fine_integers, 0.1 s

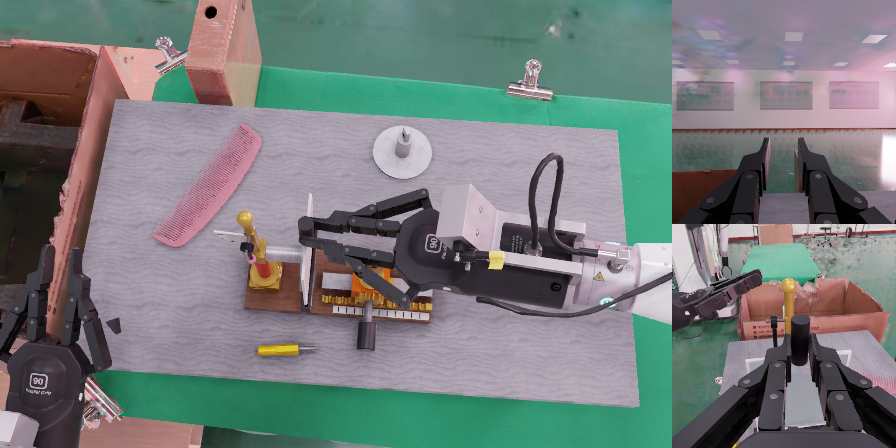R 443 41 369, 13 98 -16, 99 -13 0, 15. L 404 294 346, 94 -4 34, -4 -100 0, 24. Camera 232 3 990, 34 3 -94, 8 -100 0
44315,4128,36940,-14323,-12521,-12128,1452,40445,29374,34632,17776,-379,25467,2427

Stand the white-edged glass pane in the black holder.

44311,4137,36146,-14349,-12518,-12095,0,40445,29375,34633,17783,-378,25460,2418
